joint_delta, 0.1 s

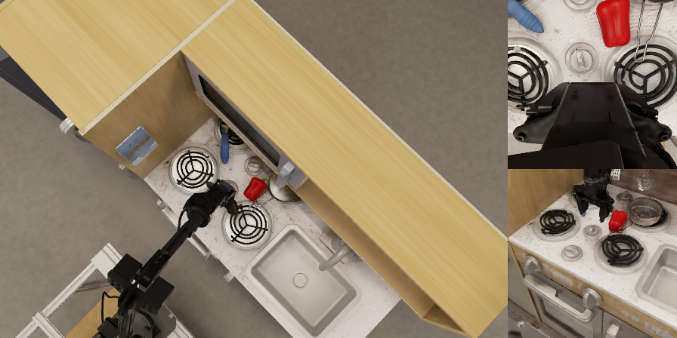R joints 10 26 12 2 43 12, 359 70 161, 13 4 -99, -4 -100 -5, 45. Camera 308 -80 1285, 13 13 -98, 70 -72 0

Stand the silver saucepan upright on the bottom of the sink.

R471517484478472586494
